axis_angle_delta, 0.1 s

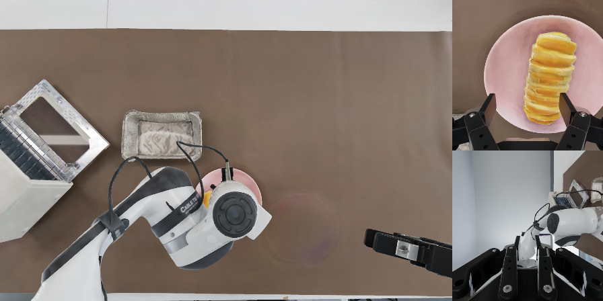R 382 -185 520, 24 97 -9, -2 -9 -100, 26. L 424 -5 82, 5 4 -100, -100 -8 -6, 78. Camera 451 -3 874, 11 1 -99, 0 -100 0

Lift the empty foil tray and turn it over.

right position: 0.0 0.0 0.0; gripper: 2.6
left position: 1.7 1.6 1.4; rotation: 0.26 -0.18 0.95 13.2; gripper: 7.8
